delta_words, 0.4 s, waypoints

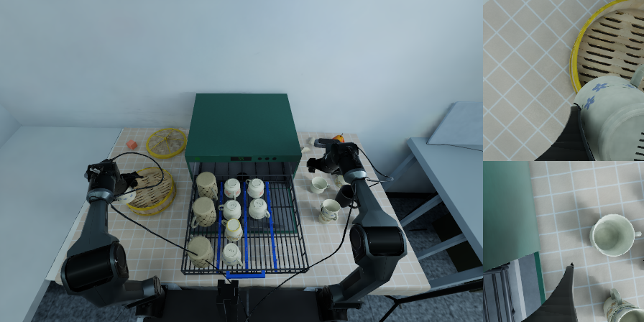R 325 686 506, 7 92 37, 99 -3 -12, 75. L -421 700 410, -23 93 28, 70 -4 72, 59. Camera 897, 1 78 62, 100 -2 0

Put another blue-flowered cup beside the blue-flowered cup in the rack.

R right 125 down 49 away 44 tipnear 4 cw 9 tipleft 2 L right 132 up 52 away 3 tipaway 2 cw 35 tipleft 2 close 14
